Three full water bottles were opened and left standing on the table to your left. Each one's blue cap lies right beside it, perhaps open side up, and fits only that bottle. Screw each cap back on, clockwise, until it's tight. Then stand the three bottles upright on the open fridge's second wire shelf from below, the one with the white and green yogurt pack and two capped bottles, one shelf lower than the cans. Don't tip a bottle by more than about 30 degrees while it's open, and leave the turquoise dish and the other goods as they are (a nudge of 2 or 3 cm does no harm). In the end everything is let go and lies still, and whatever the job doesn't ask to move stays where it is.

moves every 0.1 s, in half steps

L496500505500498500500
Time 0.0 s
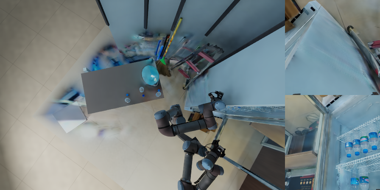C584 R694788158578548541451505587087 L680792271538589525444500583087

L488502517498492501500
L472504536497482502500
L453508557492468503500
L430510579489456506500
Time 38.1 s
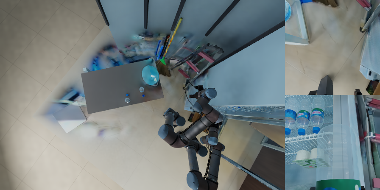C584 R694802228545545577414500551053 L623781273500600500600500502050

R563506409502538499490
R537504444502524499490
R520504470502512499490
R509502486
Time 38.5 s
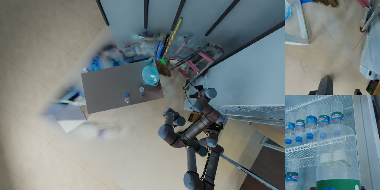C584 R700803220555544571421500561053 L623781273500600500600500502050

R504502492
R502500496
hold
hold
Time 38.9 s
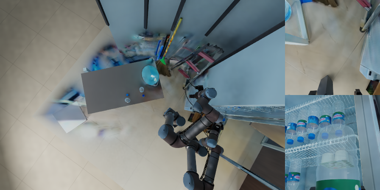C584 R700803219556544571421500562053 L623781273500600500600500502050

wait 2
R505502506
R520504523496496501490
R544510544494494502490
R575514568492490503490
R613520588492486503490
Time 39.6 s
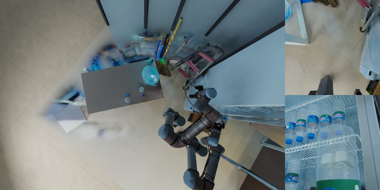C584 R705804223554545571420500560053 L623781273500600500600500502050

R654526599492482503490
R694532598495480504490
R730538586498478504490
R758540564501476502490
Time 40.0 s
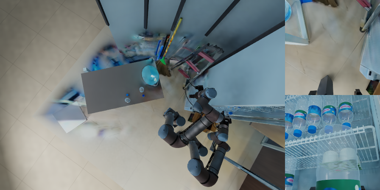C584 R726808235547548574416501554053 L623781273500600500600500502050

R706532539503482500490
R718532514507482500490
R724532487512482496490
R739534463515484493490
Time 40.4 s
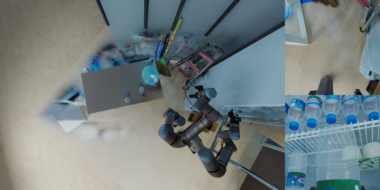C584 R753812238541547578412499547053 L623781273500600500600500502050

R739534440518484491490
R718532423518486491490
R682528421517490489490
R634520432514492492490
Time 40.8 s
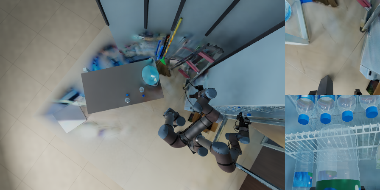C584 R779816231538539583409499542053 L623781273500600500600500502050

R586512454509496496490
R549506472505496496490
R525504486
R512502493
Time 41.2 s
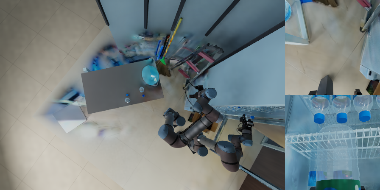C584 R787817226538536585409500541053 L623781273500600500600500502050

R506500498
hold
hold
hold
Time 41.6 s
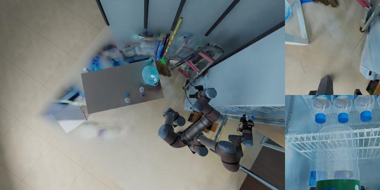C584 R788817226537536585408500540053 L623781273500600500600500502050

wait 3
R508500514
R532498548
R561498599
R580500648
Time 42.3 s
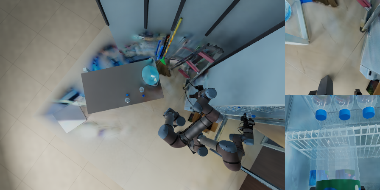C584 R791817231537536585408500540053 L623781273500600500600500502050

R583502674
R570504660
R546504619
R526504576
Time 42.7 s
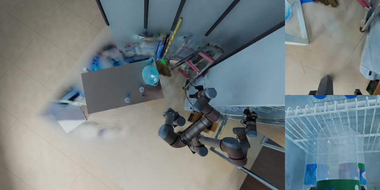C584 R800817249537536585408500540053 L623781273500600500600500502050

R513502540
R506502521
R503500510
R501500504
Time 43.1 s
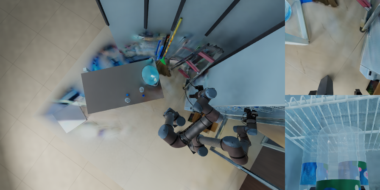C584 R801818253537536585408500540053 L623781273500600500600500502050

hold
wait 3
R500518500
R500552500
R499570498
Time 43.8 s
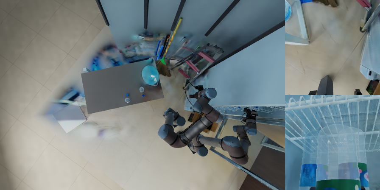C584 R801819253538536585408500540053 L623781273500600500600500502050

R499564498
R499546498
R499528498
R500514500
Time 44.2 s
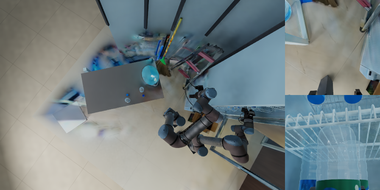C584 R801826253538536585408500540053 L623781273500600500600500502050

R500508500
R500504500
hold
hold
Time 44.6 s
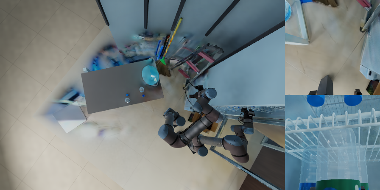C584 R801827253537536585408500540053 L623781273500600500600500502050

hold
hold
R500498500500500500534
R500500500500500500534
R500500500500500500534
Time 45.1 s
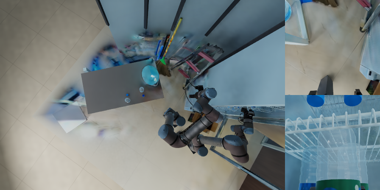C584 R801827253537536585408500540054 L623781273500600500600500502050

R500500500500500500534
R500500500500500500532
R500500500500500500515
hold
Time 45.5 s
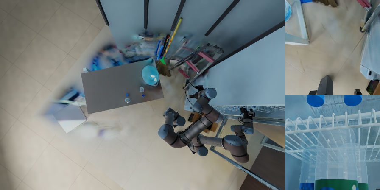C584 R801827253537536585408500540087 L623781273500600500600500502050

hold
hold
R490488460
R462468381
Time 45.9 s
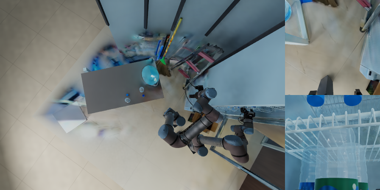C584 R801826252537536585408500540087 L623781273500600500600500502050

R424454312
R409456300
R422466343
R443482400
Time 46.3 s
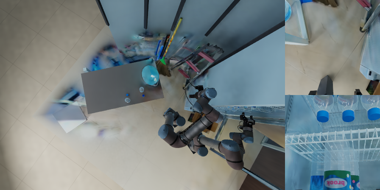C584 R792821231537536585408500540087 L623781273500600500600500502050

R466492446
R482498473
R493500488
R498502494
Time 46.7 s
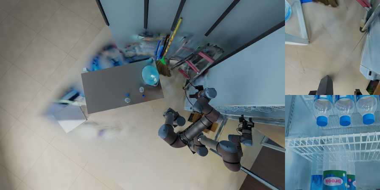C584 R789820226537536585408500540087 L623781273500600500600500502050

R499502498
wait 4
R493498508
R469494522497502502500
R432486542494504505500
